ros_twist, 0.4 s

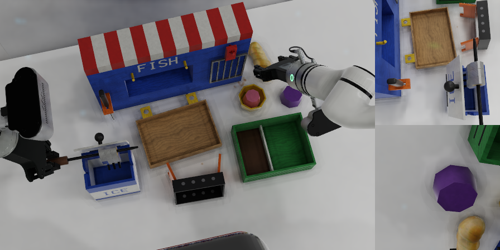R 529 -199 56, 57 13 -81, -20 98 1, 51. L 358 256 209, -2 -27 -96, -100 0 2, 14. Camera 99 70 1032, 32 -6 -95, -19 -98 0

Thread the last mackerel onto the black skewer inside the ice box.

right_twist: {linear: {x: 0.000, y: 0.002, z: 0.002}, angular: {x: 0.00, y: 0.00, z: 0.00}}
right_gripper: {position: 0.051}
left_twist: {linear: {x: 0.000, y: -0.002, z: -0.027}, angular: {x: 0.00, y: 0.00, z: 0.00}}
left_gripper: {position: 0.000}
